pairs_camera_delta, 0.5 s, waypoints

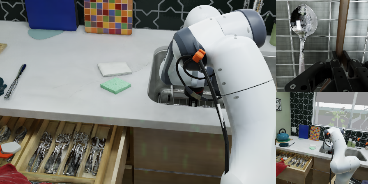R 225 96 1434, 3 80 60, -12 60 -79, 15. Camera 1002, 0 -80 -61

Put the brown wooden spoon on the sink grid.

position x=+1 y=+2 z=+0 rotation rx=+0.2 ry=-0.4 rz=+0.2 grip=-15
